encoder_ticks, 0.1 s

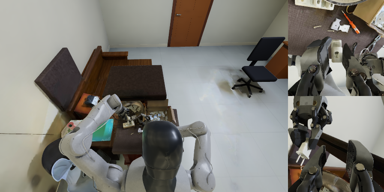R joints 15 -70 -39 -103 -1 46 -67, 426 96 236, 40 70 59, 59 -69 42, 31. L joints -78 -60 68 -95 -94 36 -51, 444 199 216, 19 -27 -94, 43 -84 33, 15. Camera -107 54 1078, 66 1 -75, -1 -100 -2
2223,1246,1601,880,2033,2576,1281,31,1163,1368,2826,965,977,2458,1468,15

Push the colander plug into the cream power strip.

2239,1256,1597,876,2033,2565,1289,31,1136,1378,2841,856,1006,2443,1593,0
